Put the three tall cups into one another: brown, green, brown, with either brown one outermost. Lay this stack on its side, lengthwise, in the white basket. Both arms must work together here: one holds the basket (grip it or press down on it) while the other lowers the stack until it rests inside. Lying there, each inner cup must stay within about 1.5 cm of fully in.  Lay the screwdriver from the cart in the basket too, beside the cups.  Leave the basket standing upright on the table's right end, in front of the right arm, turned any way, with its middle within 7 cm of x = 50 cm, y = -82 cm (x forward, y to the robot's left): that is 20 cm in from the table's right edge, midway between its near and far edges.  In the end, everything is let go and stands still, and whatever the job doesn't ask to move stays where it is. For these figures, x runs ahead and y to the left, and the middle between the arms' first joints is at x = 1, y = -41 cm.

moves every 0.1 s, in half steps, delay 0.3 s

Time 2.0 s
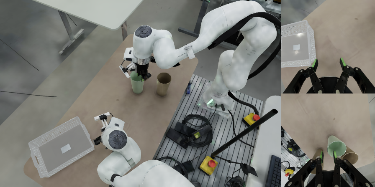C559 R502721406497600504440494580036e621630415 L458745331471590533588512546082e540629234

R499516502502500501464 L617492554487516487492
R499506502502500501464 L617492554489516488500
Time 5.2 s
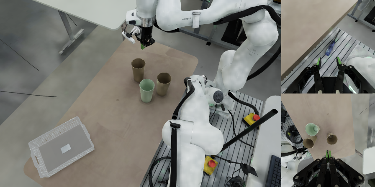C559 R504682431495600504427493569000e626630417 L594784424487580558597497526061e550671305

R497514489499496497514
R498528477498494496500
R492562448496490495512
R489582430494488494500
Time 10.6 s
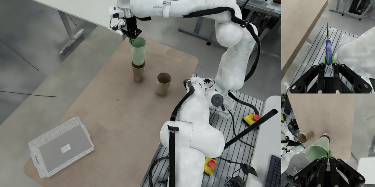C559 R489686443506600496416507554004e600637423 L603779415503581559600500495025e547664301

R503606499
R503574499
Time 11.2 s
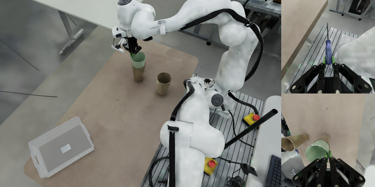C559 R489714443506600496416507555004e602636423 L603779415503581559600500495025e547664301

R501506498500500500522
R501504498500500500520
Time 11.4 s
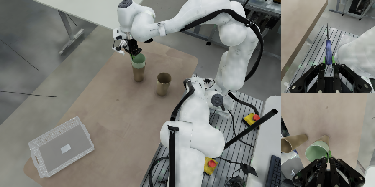C559 R489716443506600497416507555004e602636423 L603779415503581559600500495025e547664301

R498498499500500500512
R500480500
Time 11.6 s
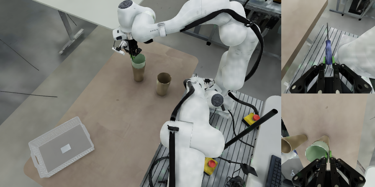C559 R489717443506600496416507554014e602636423 L603779415503581559600500495025e547664301

R500462500
R501424498
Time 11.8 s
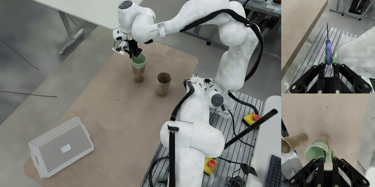C559 R489717443506600497416507554026e602636423 L603779415503581559600500495025e547664301

R503398499
R516406489
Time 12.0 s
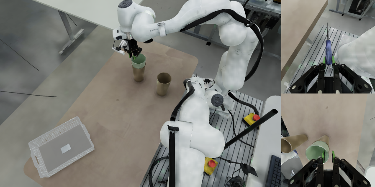C559 R489713443506600497416507554026e602636423 L603779415503581559600500495025e547664301

R528430482
R563468452500500500505
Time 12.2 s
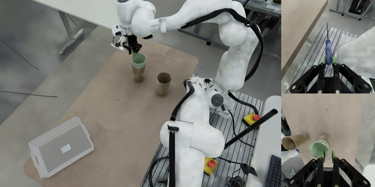C559 R489703443506600497416507554026e603635423 L603779415503581559600500495025e547664301

R593482433500500500505
R614506418501502503506
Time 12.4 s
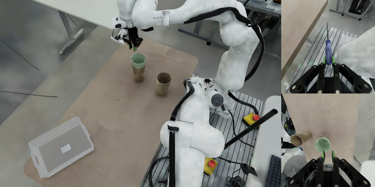C559 R492695441506600496416507554026e605634422 L603779415503581559600500495025e547664301

R609520424
R596558433
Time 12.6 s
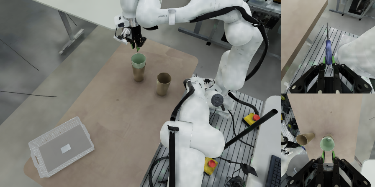C559 R504692432507600497416507554031e618631419 L603779415503581559600500495025e547664301

R583582438
R557592458
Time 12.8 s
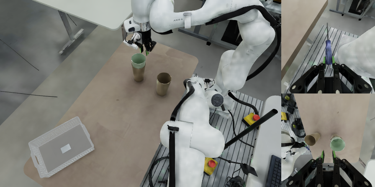C559 R512693426506600497416507554032e627630417 L603779415503581559600500495025e547664301

R539586472
R518556486
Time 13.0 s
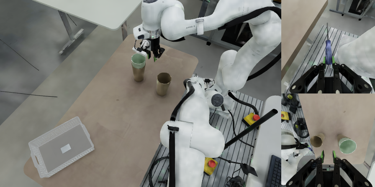C559 R521701420506600497416507554032e636630416 L603779415503581559600500495025e547664301

R511534490
R504510493
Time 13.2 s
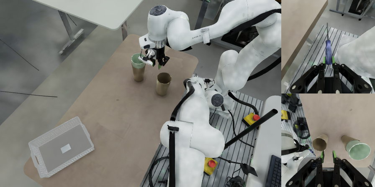C559 R526710417506600497416506555032e641630415 L603779415503581559600500495025e547664301

R504504498
hold
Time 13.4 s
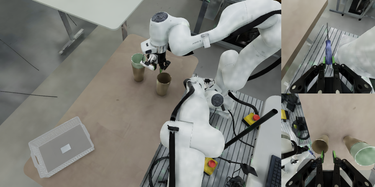C559 R527714416505600497416506555032e642630415 L603779415503581559600500495025e547664301

hold
hold
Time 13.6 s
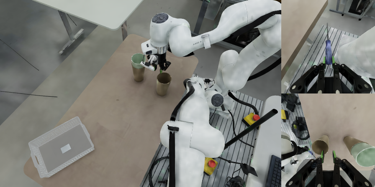C559 R527714416505600497416506555032e642630415 L603779415503581559600500495025e547664301

R502520497 L493490484496500502490
R504538498 L488480469493500503490
R504554498 L476458433485502505490
R501554498 L467446409481502507490
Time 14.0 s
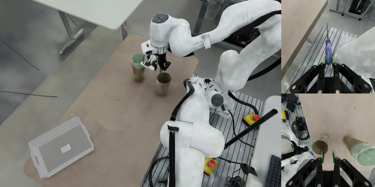C559 R527715416505600497417506555032e642630415 L603779415503581558600500495025e547663300

R501544498 L454434392476502509490
R501534498 L452430395476504509490
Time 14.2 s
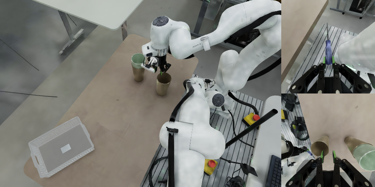C559 R528720416505600497417506555032e642630415 L601775409502584555600502495025e545658296

R499516497500500500468 L449428400474504507490
R499506497498500499468 L444428404474502507490
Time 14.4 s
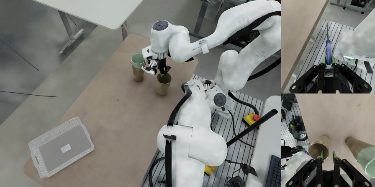C559 R528725416505600497417506555032e641630415 L596768398499588548600505494025e542650288

R498502499498500499470 L440420411474502507490
R500502500500500500479 L437416419474504507490
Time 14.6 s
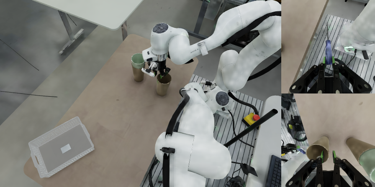C559 R528727415505600497417506555030e641630415 L591761388496591540599507492025e540642278

R500502500500500500488 L430414431471504508490
L426416437470504507490
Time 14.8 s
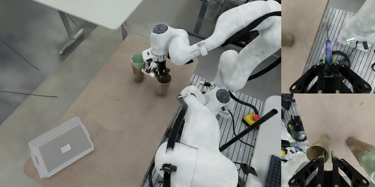C559 R528727415505600496417506555013e640630415 L584753378493595532599510491025e541636266

R500484500 L415422447470504507490
R500464500 L405430453471504508490
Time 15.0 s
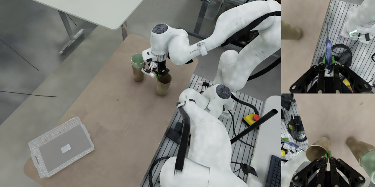C559 R528728415505600496417507555004e640630415 L576744370489597522598513489025e544632255

R500420500 L405448460480484509490
R502390501 L413460465495466508490
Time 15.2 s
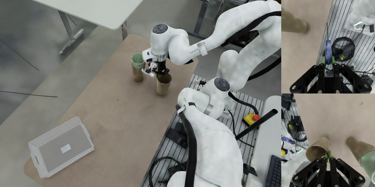C559 R528727415505600496417506555004e641630415 L567735364486598512598515486025e546631248

R503370502 L410472467501458510490
R503370502 L403476463503456511490
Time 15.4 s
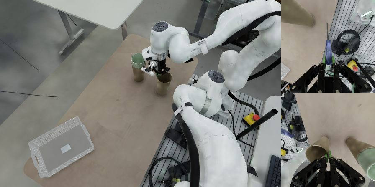C559 R528720415505600496417506555004e642630415 L556729359482598502598518489025e547630244

R497372505 L393480467503454511490
R489372510 L391484467504454512490
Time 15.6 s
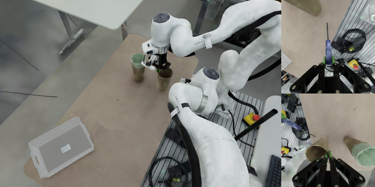C559 R528703415505600496417506555004e644630415 L544726354477597498597523510025e548630240

R464384527 L385490466503456514490
R444394541 L384494468502456513490
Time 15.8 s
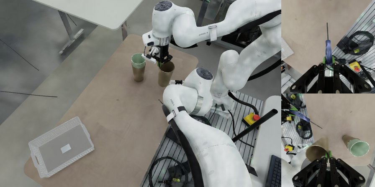C559 R528693415504600496416506555004e644630415 L535724352474596496594527523025e549630238

R415432560500498496497 L389496471503454511490
R403460569 L394496474503454511490
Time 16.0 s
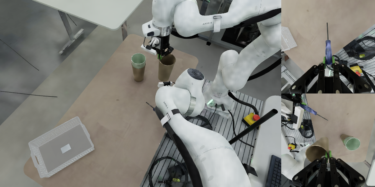C559 R525680417504600496417505555004e639630416 L523723347470595492587531539025e550630237

R394490576 L399498477504456512490
R396496572 L398498479503454511490
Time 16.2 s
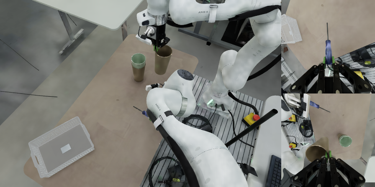C559 R517672423505600496416506554004e628630417 L510723343467594487577535554025e549630237

R415496560 L396498478503454511490
R429496550 L396498478503454511490
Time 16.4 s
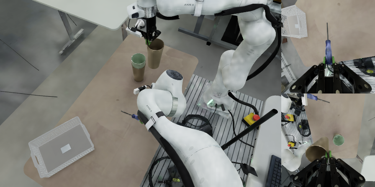C559 R505672431506600496416507554004e615632419 L499723340465592482564538567025e548630239

R457494532 L398498479504454512490
R474494519 L397498476503454511490
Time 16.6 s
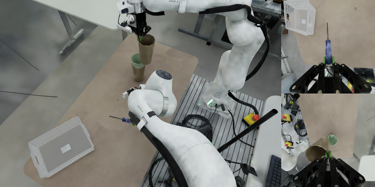C559 R496672438506600496416507554004e604635422 L488722337465591476549539577025e545630242

R492494505 L394498477503454511490
R499496502 L393498478502454513490
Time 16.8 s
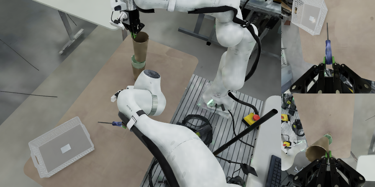C559 R490672442506600497416507554004e596639424 L474722333465589470528540587025e541630245

L394496477502454513490
L396496478503454511490
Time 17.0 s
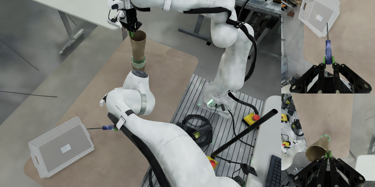C559 R489672443506600497416507554004e594639424 L465722330467588466515541590025e537630248

L388502475503456511490
L380506473503456511490
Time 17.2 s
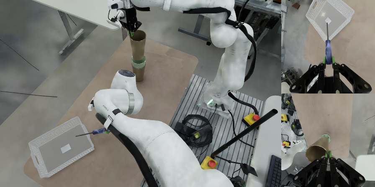C559 R489671443506600497416507554004e594640424 L454722327469586461496540591025e530631251

L391518475503456511490
L405522479503456511490
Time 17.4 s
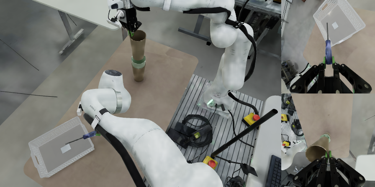C559 R489671443506600497416507554004e594640424 L443722324472586457479539590025e523633255

L431534483500470507490
L442540483501486503490
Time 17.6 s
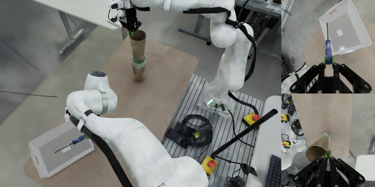C559 R489671443506600497416507554004e594640424 L428724319477585452458536583025e514636258

L465534488
L482524496
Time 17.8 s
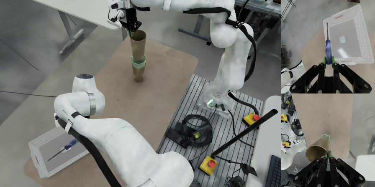C559 R489671443506600496416507554004e594640424 L422727317479584450450535579025e510638260

L496510502
L497504505
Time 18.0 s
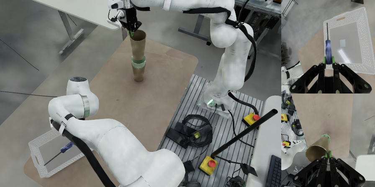C559 R489671443506600496416507554004e594640424 L418731315480584450448534578025e507639261

L497502505
L497502505
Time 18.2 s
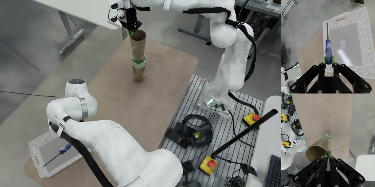C559 R489671443506600496416507554004e594640424 L418732315480584450449534578025e506640261

L498502503
L498502503
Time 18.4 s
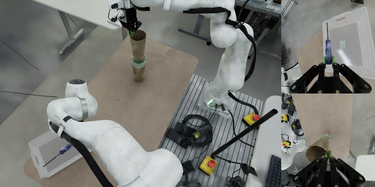C559 R489671443506600496416507554004e594640424 L418732315480584450448534579025e506640261

L498502503
hold
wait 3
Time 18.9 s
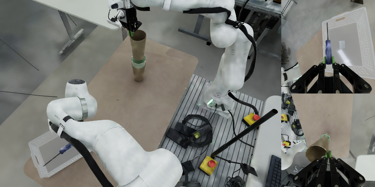C559 R489671443506600496416507554004e594640424 L418732316480584450449534579025e506640262

R500518500 L500516500
R500536500 L499534502
R500580500 L499564502
R500608500 L498578503
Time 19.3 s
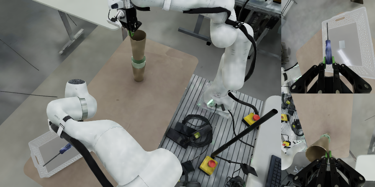C559 R489672443506600496416507554004e595639424 L418733316480584450449534579025e506640262

R500618500 L497578501
R498608499 L497570501
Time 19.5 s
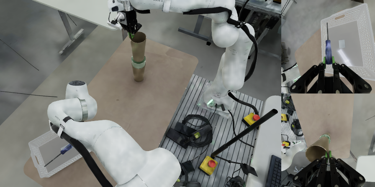C559 R489679443507600496416508554004e597638424 L418739316480585450449534579025e504641263

R501576498 L498554499
R501554498 L500546500
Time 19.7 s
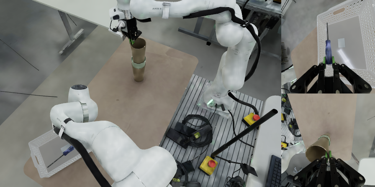C559 R489694443507600496416508554004e601636423 L417749316480585450449535579025e501644265

R500530500 L498530499
R500524500 L498524499
